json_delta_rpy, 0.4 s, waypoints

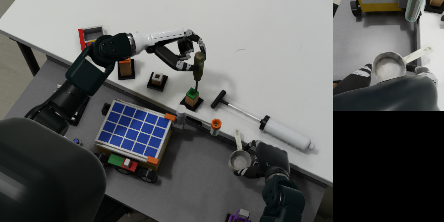R 488 -181 25, -10 68 -72, 99 13 -1, 55, tips -23 88 170, -28 164 191, -35 84 132, -58 91 125, -76 101 110. L 589 1 223, -6 -100 -4, 100 -6 -1, 23, tips 35 83 176, 43 145 193, 45 88 133, 67 94 123, 84 103 107. Camera 14 -225 1214, 38 21 -90, 49 -87 0

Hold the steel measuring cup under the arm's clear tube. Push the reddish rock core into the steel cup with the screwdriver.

{"right": {"position": {"x": 32.2, "y": 73.4, "z": 12.5}, "rotation": {"roll": 0.2, "pitch": -0.2, "yaw": -2.4}, "grip": 0.11, "thumb": {"thumb_x": 0.1, "thumb_y": -0.7, "thumb_z": 0.2}, "index": {"index_x": 0.3, "index_y": 0.8, "index_z": -0.2}}, "left": {"position": {"x": -53.2, "y": -74.8, "z": 40.2}, "rotation": {"roll": 0.9, "pitch": -1.8, "yaw": -13.3}, "grip": 0.00, "thumb": {"thumb_x": -0.1, "thumb_y": -0.8, "thumb_z": 0.0}, "index": {"index_x": -0.1, "index_y": 0.5, "index_z": 0.0}}}
